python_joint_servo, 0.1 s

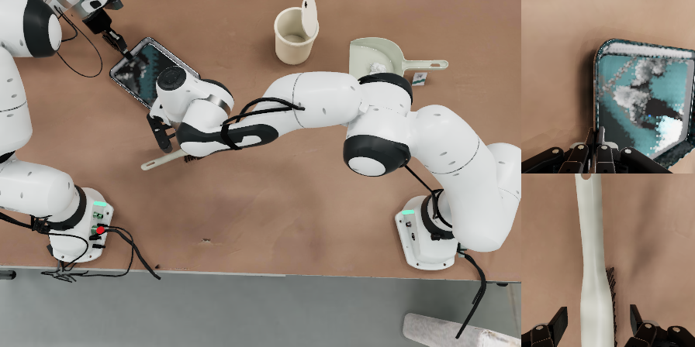R joints 65 53 10 -71 -3 122 -45, 206 191 57, -10 1 -99, 88 47 -9, 70. L joints -12 44 15 -99 -38 108 65, 547 450 17, -37 -46 -80, -50 -63 60, 6. Camera -190 -8 1175, 27 -1 -96, 2 -100 1
right.servo_j([1.127, 0.933, 0.182, -1.237, -0.045, 2.124, -0.785])
right.gripper.move(0.070)
left.servo_j([-0.208, 0.770, 0.267, -1.725, -0.664, 1.892, 1.136])
left.gripper.move(0.006)

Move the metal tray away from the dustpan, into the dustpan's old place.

right.servo_j([1.127, 0.932, 0.181, -1.237, -0.047, 2.114, -0.785])
right.gripper.move(0.066)
left.gripper.move(0.003)
